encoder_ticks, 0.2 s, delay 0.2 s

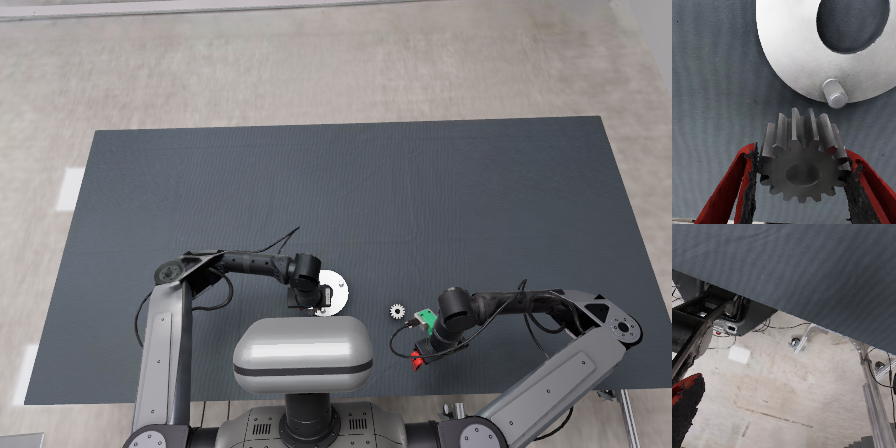R joints 30 116 -25 5 -89 71, 162 -271 182, -29 2 -96, 34 -93 -13, 97. L joints -23 169 -68 13 92 -100, 313 27 95, -11 1 -99, -1 -100 0, 42. Camera 74 -44 1205, 40 0 -92, -3 -100 -1
2395,3363,1763,2100,1037,2855,97,1783,3968,1273,2199,3099,915,42

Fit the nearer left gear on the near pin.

2395,3363,1763,2100,1037,2855,97,1787,3984,1250,2206,3093,925,25
